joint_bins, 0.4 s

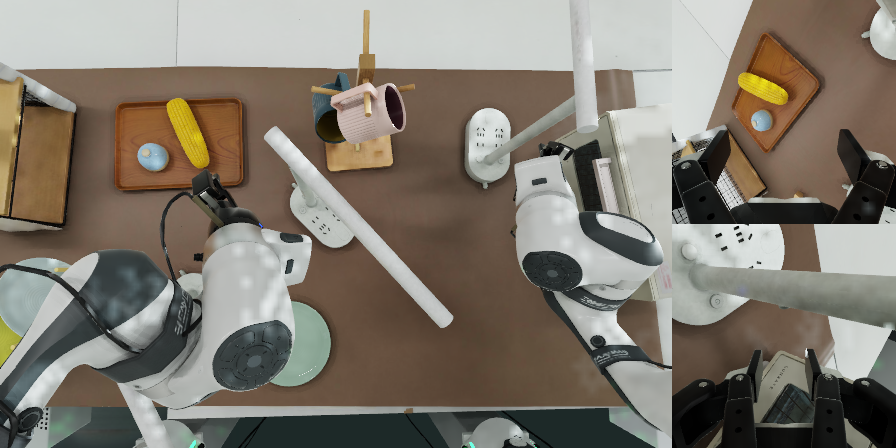R joints 4 6 -5 -125 -83 159 12, 669 -422 138, 66 -34 -67, 61 -29 74, 37. L joints -25 -6 -14 -117 40 125 -2, 564 164 267, 55 29 -79, -62 -50 -61, 88. Camera 456 -6 864, 11 0 -99, -1 -100 0

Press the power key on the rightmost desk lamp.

127 121 126 124 111 131 137 254 128 128 128 128 128 128 128 255
